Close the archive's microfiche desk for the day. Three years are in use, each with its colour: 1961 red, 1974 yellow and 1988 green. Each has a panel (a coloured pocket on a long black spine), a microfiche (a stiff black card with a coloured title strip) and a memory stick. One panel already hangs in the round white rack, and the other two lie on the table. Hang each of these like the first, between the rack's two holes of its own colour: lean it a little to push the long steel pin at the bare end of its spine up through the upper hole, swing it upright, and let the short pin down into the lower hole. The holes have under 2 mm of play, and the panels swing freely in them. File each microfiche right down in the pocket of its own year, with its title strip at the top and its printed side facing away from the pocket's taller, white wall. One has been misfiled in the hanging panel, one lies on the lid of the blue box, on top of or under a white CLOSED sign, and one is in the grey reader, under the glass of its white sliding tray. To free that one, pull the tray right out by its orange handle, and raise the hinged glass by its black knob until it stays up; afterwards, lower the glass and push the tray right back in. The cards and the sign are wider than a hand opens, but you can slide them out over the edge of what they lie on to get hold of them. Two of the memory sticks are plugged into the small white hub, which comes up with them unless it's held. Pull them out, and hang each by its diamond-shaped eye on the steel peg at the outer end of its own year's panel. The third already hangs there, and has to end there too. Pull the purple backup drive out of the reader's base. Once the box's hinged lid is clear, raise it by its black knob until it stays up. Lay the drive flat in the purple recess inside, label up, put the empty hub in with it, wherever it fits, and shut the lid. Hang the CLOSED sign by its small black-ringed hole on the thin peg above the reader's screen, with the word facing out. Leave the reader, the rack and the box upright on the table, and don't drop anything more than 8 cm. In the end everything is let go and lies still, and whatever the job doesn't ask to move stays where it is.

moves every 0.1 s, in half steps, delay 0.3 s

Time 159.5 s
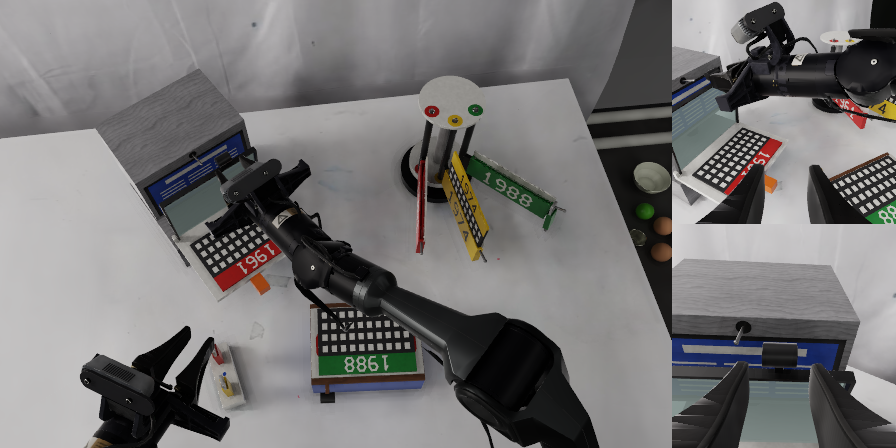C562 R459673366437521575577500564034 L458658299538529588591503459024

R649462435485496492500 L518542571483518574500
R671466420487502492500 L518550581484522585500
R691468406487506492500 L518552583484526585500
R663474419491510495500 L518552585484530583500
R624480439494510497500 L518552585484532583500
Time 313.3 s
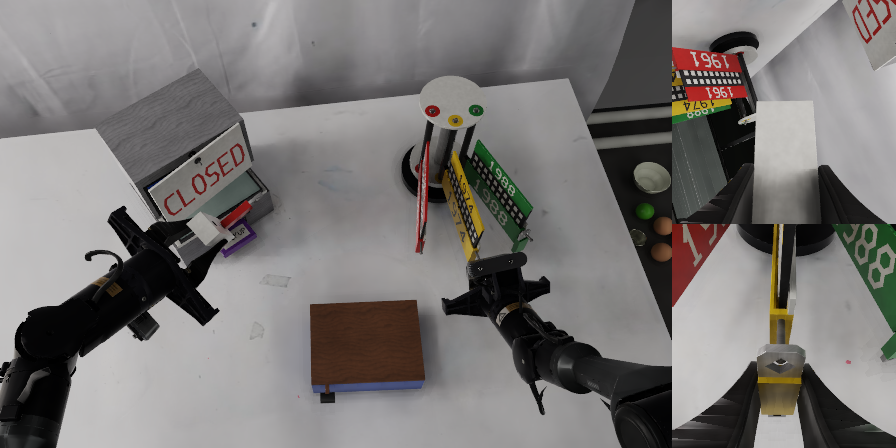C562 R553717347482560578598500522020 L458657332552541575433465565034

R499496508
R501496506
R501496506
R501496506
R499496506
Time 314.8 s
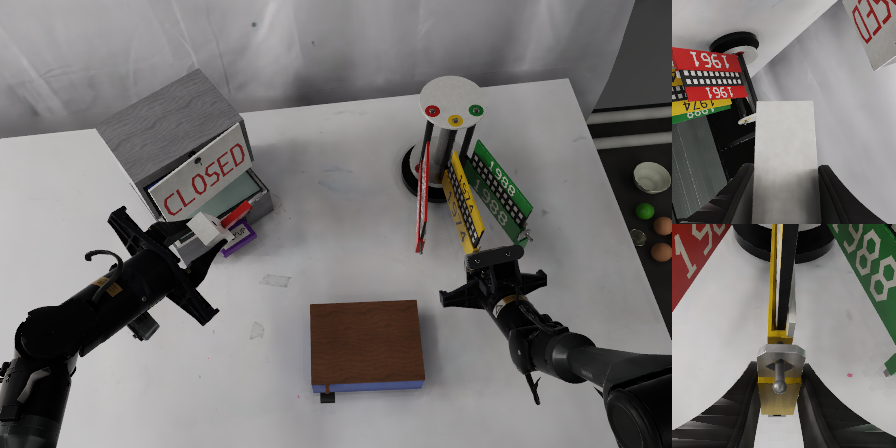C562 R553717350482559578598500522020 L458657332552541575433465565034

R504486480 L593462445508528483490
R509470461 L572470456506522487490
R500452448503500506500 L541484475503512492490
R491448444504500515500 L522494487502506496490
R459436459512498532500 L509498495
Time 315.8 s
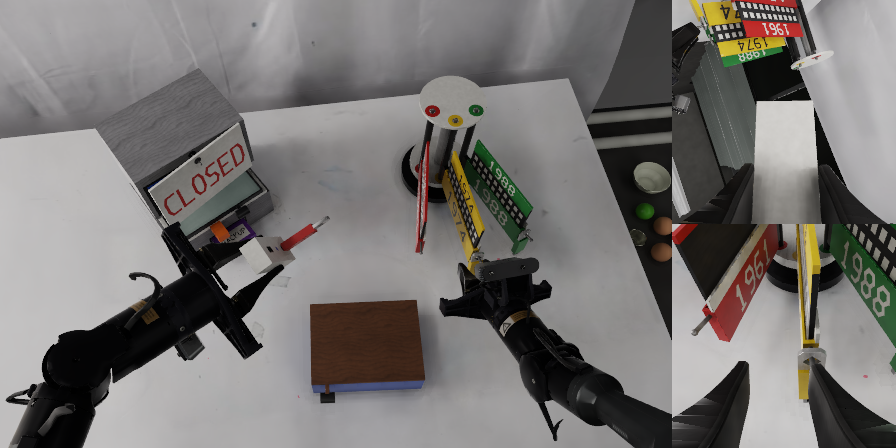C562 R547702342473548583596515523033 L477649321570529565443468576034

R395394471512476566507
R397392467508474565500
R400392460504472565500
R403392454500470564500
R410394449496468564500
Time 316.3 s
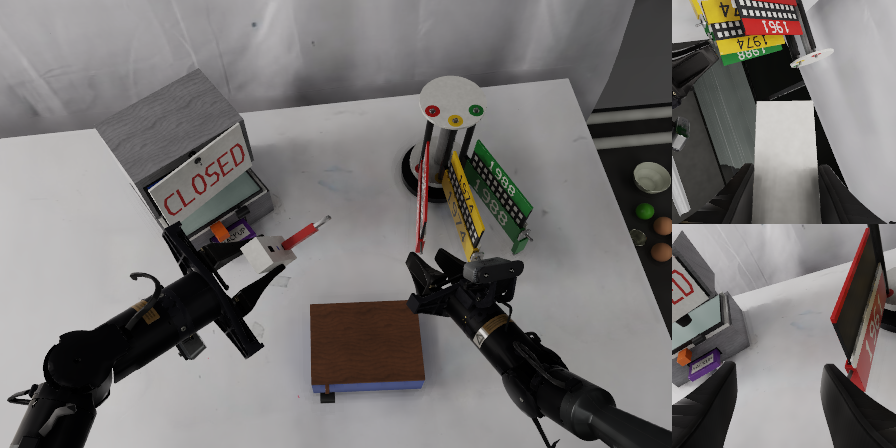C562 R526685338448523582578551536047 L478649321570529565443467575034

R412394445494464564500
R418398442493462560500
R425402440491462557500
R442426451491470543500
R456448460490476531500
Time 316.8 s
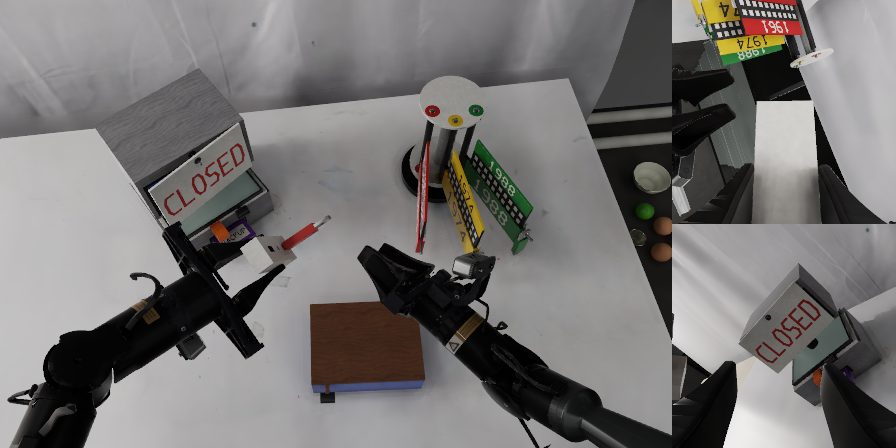C562 R507665330428496569541579546047 L478649321570529566443467575034

R477474477494486515500
R488490486497492508500
R493496491
R495498493
R495498493
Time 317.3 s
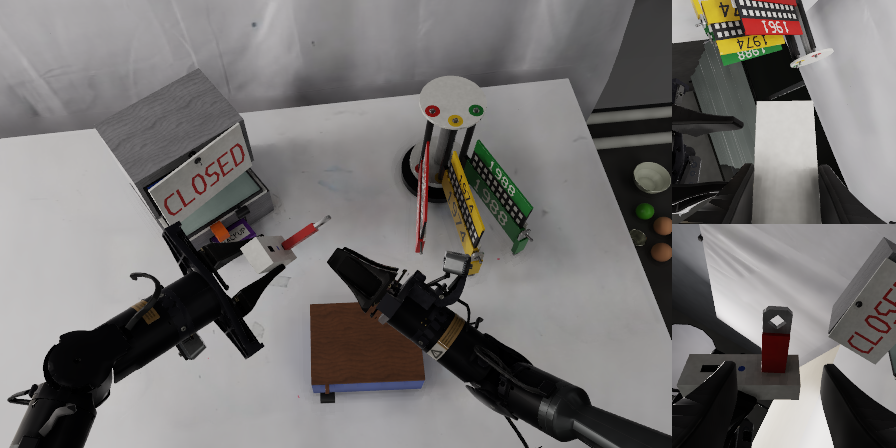C562 R498652322420481557512588546047 L478649321570529566443467575034

R495498495
R497498496
hold
hold
hold
R485496510502498500500
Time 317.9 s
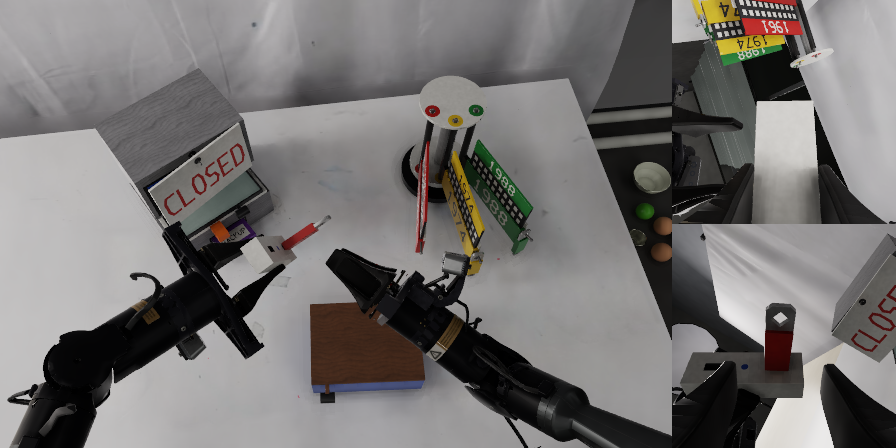C562 R497652322420480557510588546047 L478649321570529566443467575034

R469494520504496502500
R461492525
R461492525
R465492524
R465492524
R471496521
R477500519
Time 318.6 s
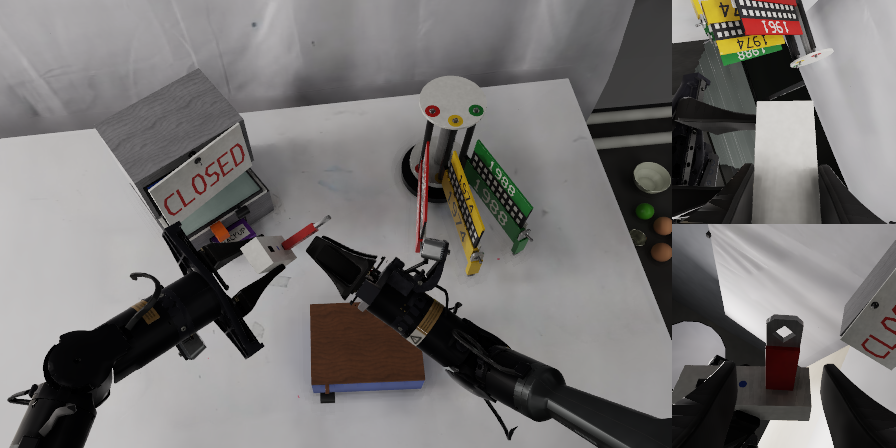C562 R491650326419478554508587548047 L478649321570529566443467575034

R490506515
R497508512
R501508508
R501508506
R503508506498502498460
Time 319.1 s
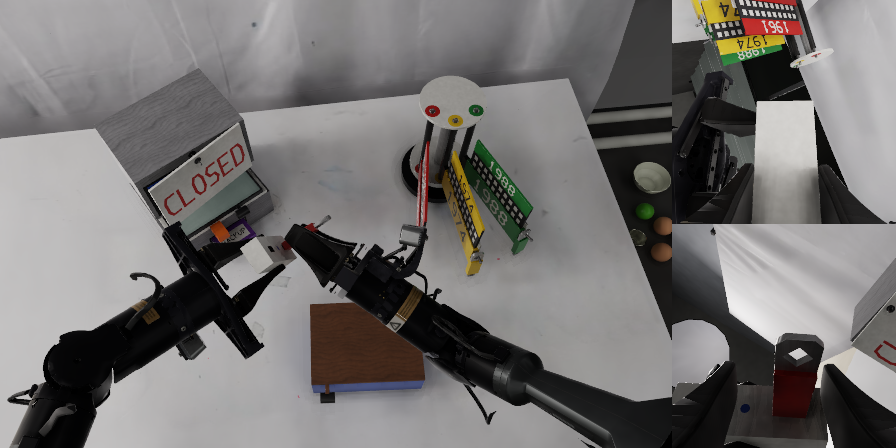C562 R485648328418477553507587549047 L478649321570529566443467575034

R503508506498502498460
R501506506498502498467
R502500500500500500481
R502500500500500500481
R502500500500500500481
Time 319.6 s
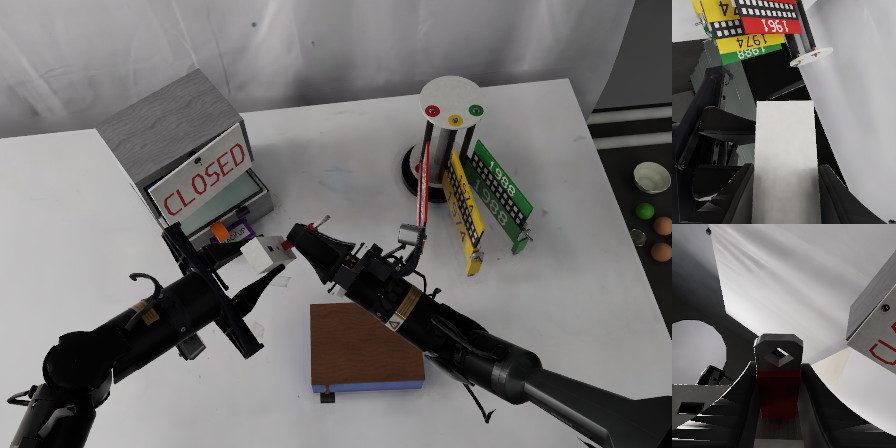C562 R485649329418478553508587548020 L478648321570528566443467575034

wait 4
R507498505 L491506495
R517494510 L481510490
R525490513 L476514485
R530486518 L470512484
R529486514 L480506485
R523490509 L493500489
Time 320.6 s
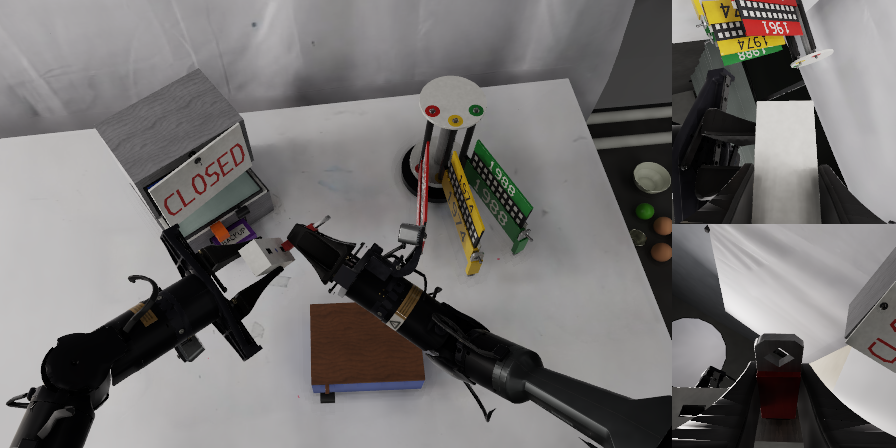C562 R486650330418479553508588548020 L476649320570529566443467575034

R516494504 L499496492
R508496501 L501496494
R504498498 L501496494
L501496494
L500498496
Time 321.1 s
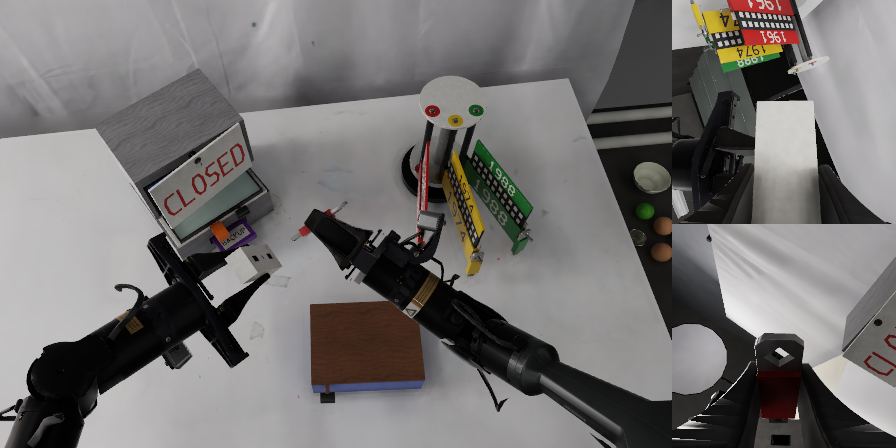C562 R490647333419478554508588548019 L473651319569529566442467575034

hold
hold
hold
hold
hold
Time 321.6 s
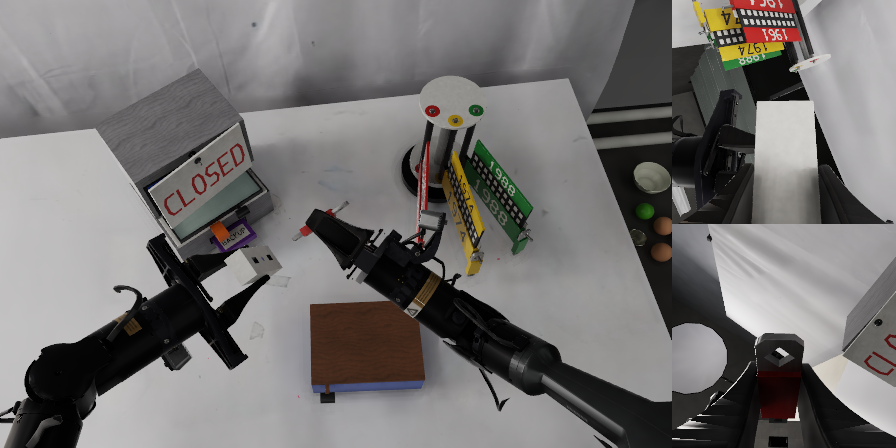C562 R491647333419478554508588548019 L473651319570529566443467575034

R507520511501510494490
R513540522501522488490
R528572536501536476490
R537596545500548468490
R543612547499550460490
R547618546499552456490
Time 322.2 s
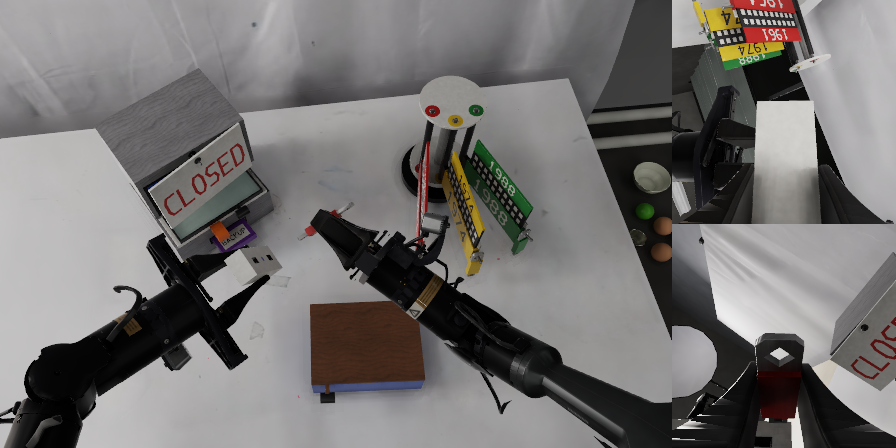C562 R493650334421480559514586548019 L473651319570529566443467575034

R550616538498548449490
R554614533497546445490
R557610525495542443490
R558612519491540440490
R561612511488536436490
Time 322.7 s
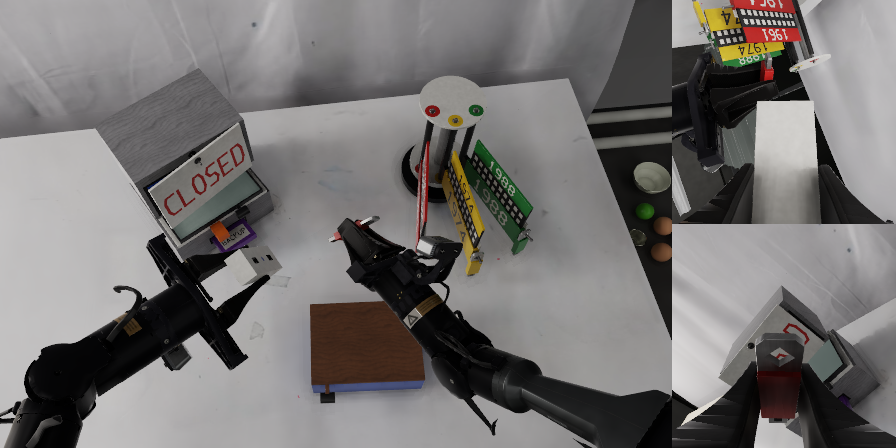C562 R502671342442500582552577537019 L473651319570529566443467575034

R564612508484534434490
R564610500480532433490
R565610494478530433490
R564604488476526435490
R560596485473524436490
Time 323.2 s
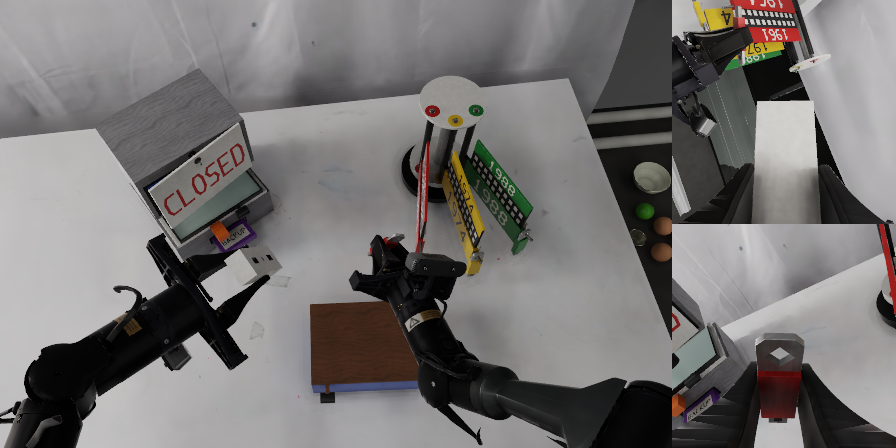C562 R515692346471524593586549514019 L473651319570529566443467575034

R551578494476518449490
R542564503479514459490
R524544521487508474490
R514530536494504487490
R505518529497502494490
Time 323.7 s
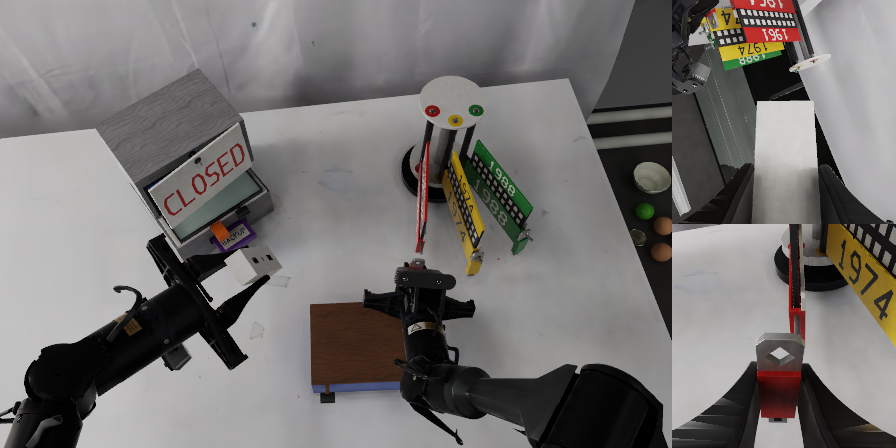C562 R527710344500546589599511494019 L473651319570529566443467575034

R498510516
R493506505
R494506503
R496506502
R496506502
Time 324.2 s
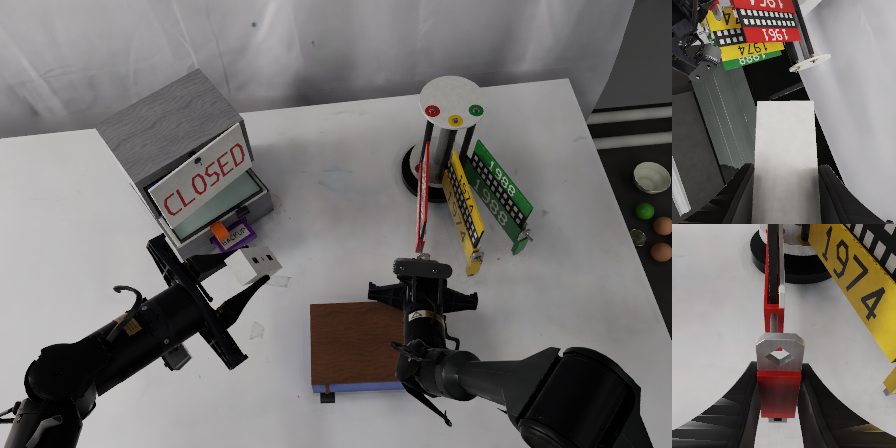C562 R530715348507549587600503490019 L473651319570529566443467575034

R496504502
hold
hold
hold
hold
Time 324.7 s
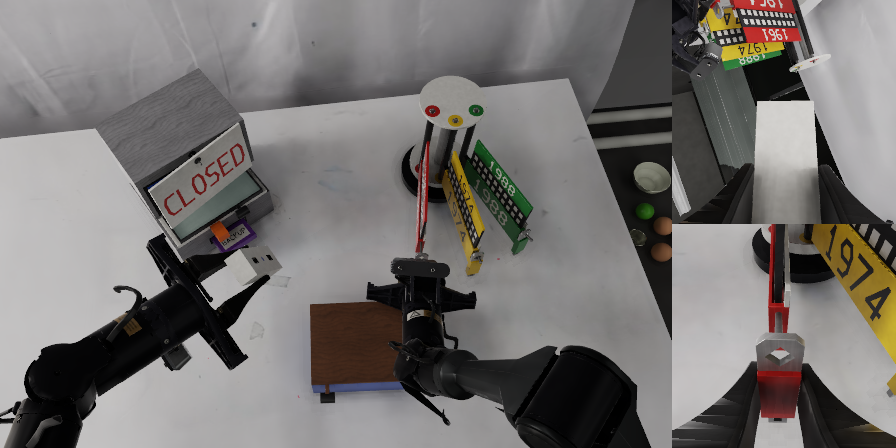C562 R530715348507549587600502491019 L473651319570529566443467575034

R502504502500498502490
R502508504498496502490
R502508504
R504506502
R505506507
R507506511
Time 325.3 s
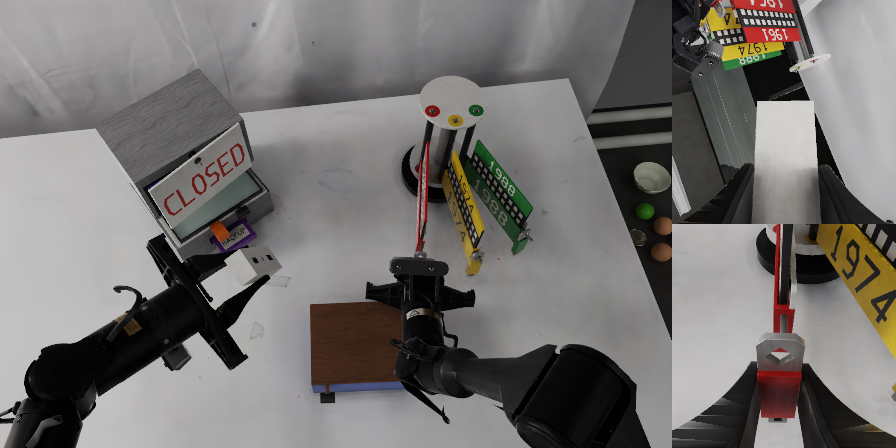C562 R529716349505549587600502493019 L473651319570529566443467575034

R506506515
R502504516
R502504518
R502504520
R502502516
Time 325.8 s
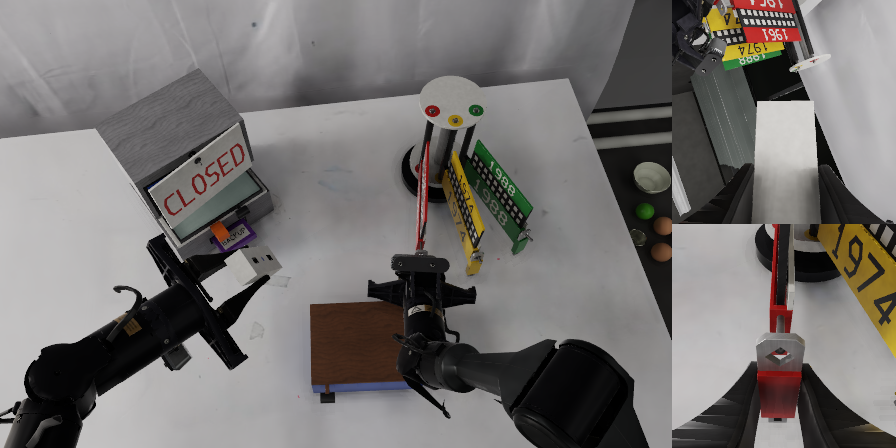C562 R530717350505550586600501493019 L473651319570529566443467575034

R501500508
hold
hold
hold
R500500502502502502515 L494518503502500514490
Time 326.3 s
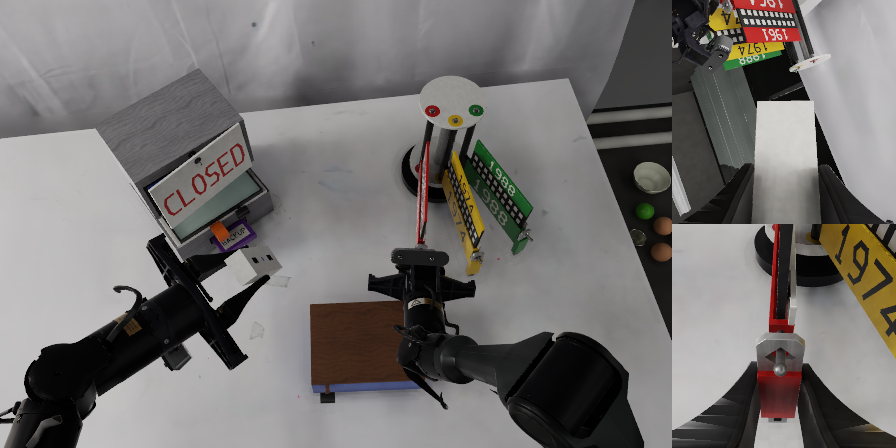C562 R530718353505550586600501493019 L473651319570529566443467575034

R500500502500502502515 L489538507507500529490
R502498502500500500512 L478566511514502554490
R502498500 L470586516520504571490
R500490484 L465596520522508581490
R498480466 L463600522522512585490
R498470453500498502500 L461600521522518585490
R498464449500498504500 L459596519522522587490
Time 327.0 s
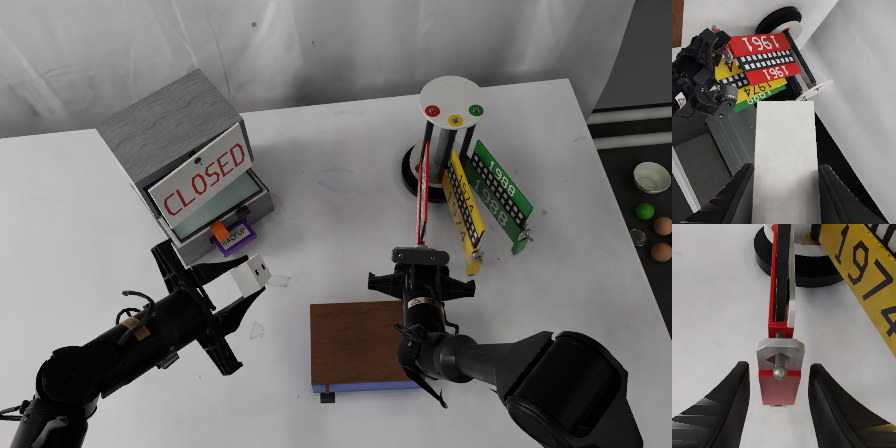C562 R530718353505550586600502493033 L470660319562541567456448573034

R503446456500490516500 L460592517524526587490
R505430462499480528500 L462586518524530587490
R505410460500466534500 L464582518526536586490
R505396456502456536500 L466576516526540586490
R511388445507454529500 L470572514526544584490
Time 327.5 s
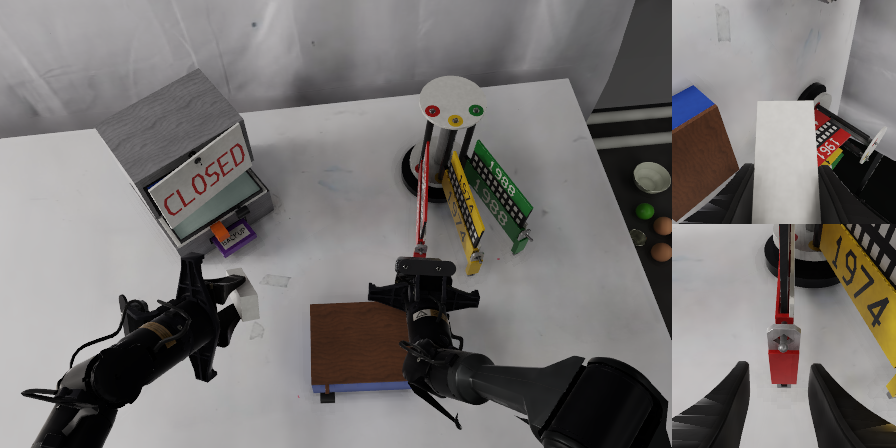C562 R529710346499550587600508497033 L463679321542562566504426567034

R514388435512454520500 L474568515526548584490
R523394428515458506500 L478564513524554582490
R531398425519462496500 L484562512525560580490
R546400423524472483500 L493556509522560571490
R558402420529480475500 L497550506521558563490
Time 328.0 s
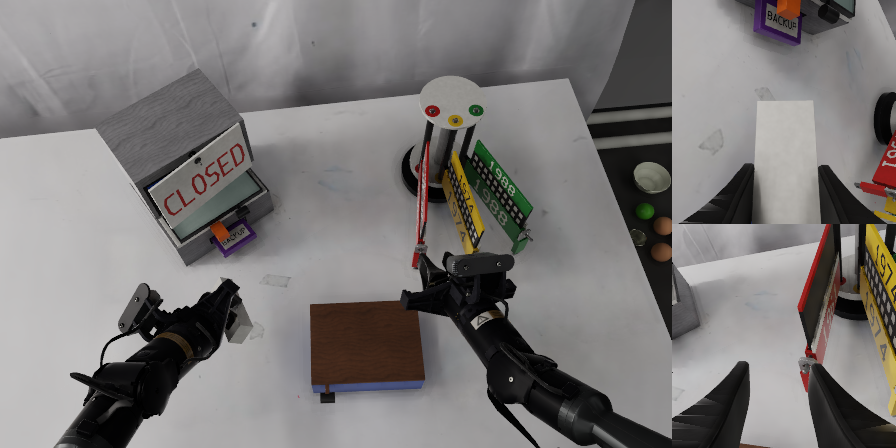C562 R532686337464541584592530525033 L456695322524572566562437547034

R563412427530490471500 L504558498520570567490
R564418435530498469500 L511570493521586573490
R554440454523504477500 L517566490518582565490
R544456467516508484500 L521556490514572550490
R524476481509506493500 L519548496511548529490
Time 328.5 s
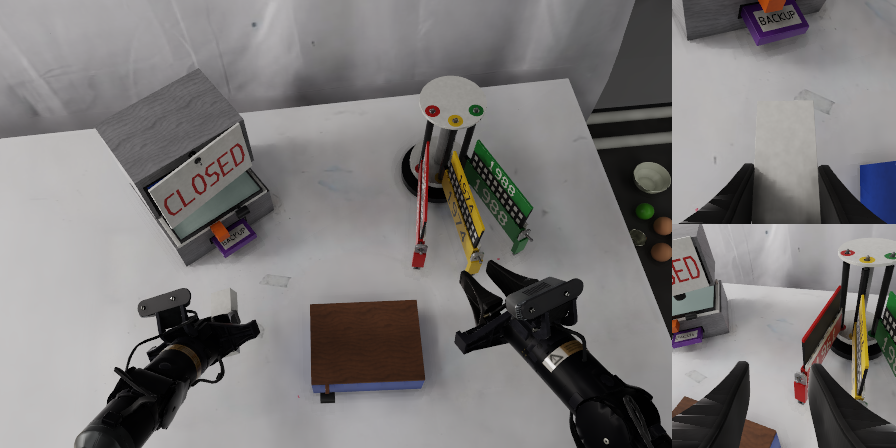C562 R542664322454530584589513545033 L453708321517574565596472507034

R511488491 L514548500506530515490
R502494496 L512550503505516507490
R500494496 L507552505504506500490
R498494496 L505534507
R497494496 L505514507
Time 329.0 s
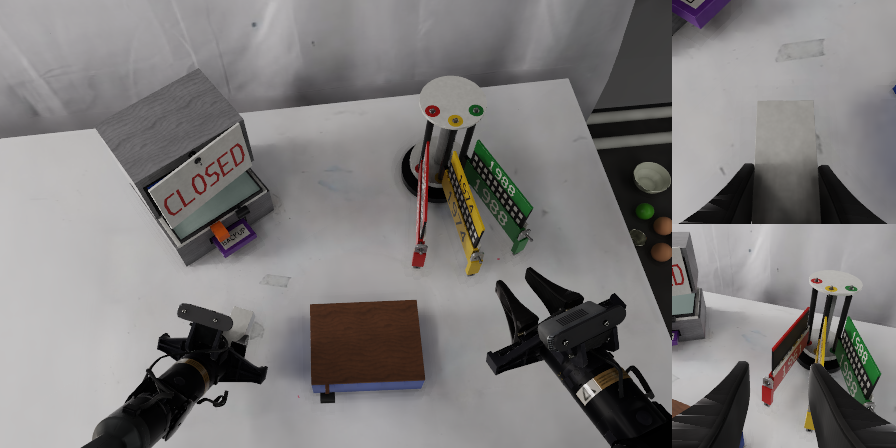C562 R549657317459525588591500542033 L455719319521576562595500468034

R496494498 L507502507
R498496498 L507500505
L506500503
L506500503
L506500503
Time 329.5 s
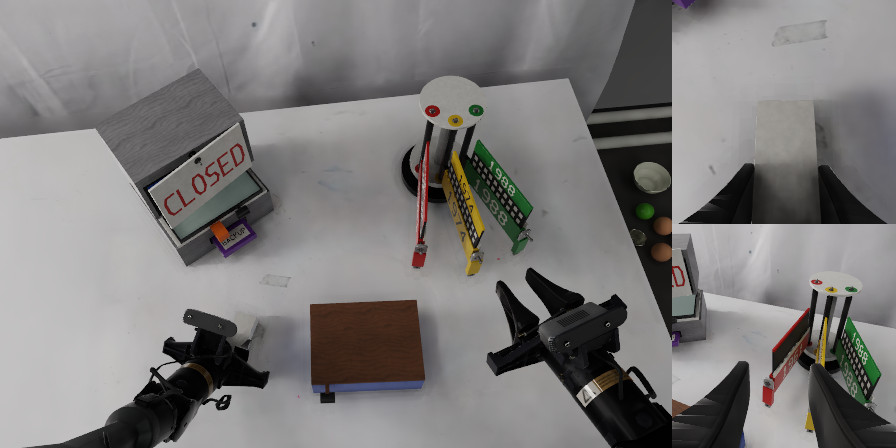C562 R549657316459524588591501542033 L455725319521576562594501467034

L504500500
hold
hold
L502510500
L502522500
